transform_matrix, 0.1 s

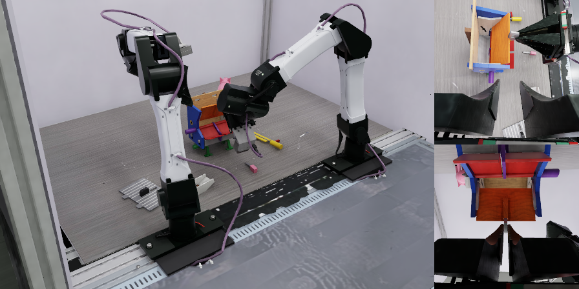R 260 3 168, 84 -5 -53, 7 100 2, 6. L 301 97 194, -21 -82 -52, -96 8 27, 34. Camera -726 720 745, 71 -50 -50, -58 -82 0
right matrix: -0.531 0.072 0.844 0.260 0.055 0.997 -0.050 0.003 -0.846 0.020 -0.533 0.168; gripper: 0.006
left matrix: 0.185 -0.959 -0.214 0.301 -0.560 0.076 -0.825 0.097 0.807 0.273 -0.523 0.194; gripper: 0.034

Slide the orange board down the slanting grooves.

right matrix: -0.529 0.063 0.846 0.264 0.039 0.998 -0.050 0.002 -0.848 0.006 -0.530 0.157; gripper: 0.000
left matrix: 0.185 -0.959 -0.215 0.301 -0.561 0.076 -0.824 0.097 0.807 0.273 -0.524 0.193; gripper: 0.035
